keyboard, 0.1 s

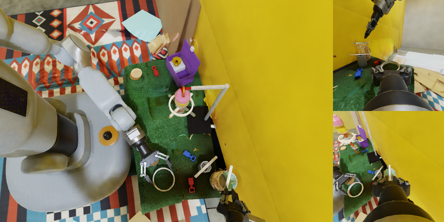R 212 691 -29, 19 82 54, 94 0 -34, 19. L -12 814 5, 54 32 -78, -82 0 -58, 89. Camera 848, 0 94 35, 100 0 0

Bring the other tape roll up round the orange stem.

R> x1 L> a6 w24 j1 x11
